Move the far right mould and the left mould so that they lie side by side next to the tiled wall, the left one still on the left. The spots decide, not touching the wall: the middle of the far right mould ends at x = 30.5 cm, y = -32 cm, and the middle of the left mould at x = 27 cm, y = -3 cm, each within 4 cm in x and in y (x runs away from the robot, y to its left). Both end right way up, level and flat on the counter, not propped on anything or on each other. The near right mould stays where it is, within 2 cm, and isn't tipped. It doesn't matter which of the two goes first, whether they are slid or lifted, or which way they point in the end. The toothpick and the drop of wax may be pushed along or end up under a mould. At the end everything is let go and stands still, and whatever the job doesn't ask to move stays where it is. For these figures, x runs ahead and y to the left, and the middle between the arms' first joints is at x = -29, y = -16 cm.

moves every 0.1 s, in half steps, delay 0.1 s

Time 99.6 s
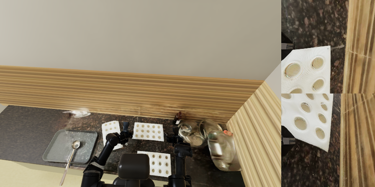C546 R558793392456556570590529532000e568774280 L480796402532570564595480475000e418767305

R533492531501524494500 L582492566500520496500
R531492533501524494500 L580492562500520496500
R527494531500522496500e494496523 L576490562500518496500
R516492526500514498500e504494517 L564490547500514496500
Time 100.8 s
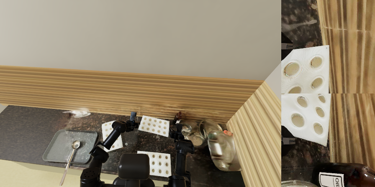C546 R573791400481560577598521507000e568772286 L495793424544570556588478458000e425750329

R504462502 L494464503e485480513
R502478502 L498480502
R502490502 L502492500
hold
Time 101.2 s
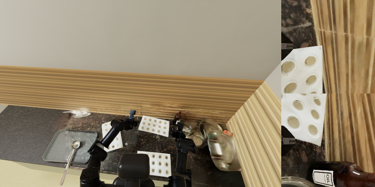C546 R574786401482560578598521507000e569771288 L494788425545569557588477458000e422748330

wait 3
R501494494500500502540 L494496495498502502540
R499490488500500502540 L487490491498504504540
R498474462502500500540 L454472477499512508540
R496460437500500500540 L427462463499518512540
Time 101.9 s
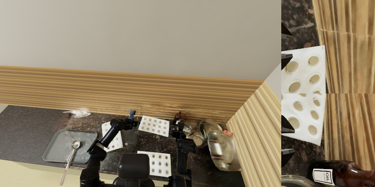C546 R574783398481560578598521507036e570771287 L492787422545571554587479456035e419747330

R497458413500500500529 L396468454498524516529
R496456401502500500515 L385480440496532518516
R511480391502498496500 L374492437494532521500
R510486378506492497500e557486351 L374496435496530524500
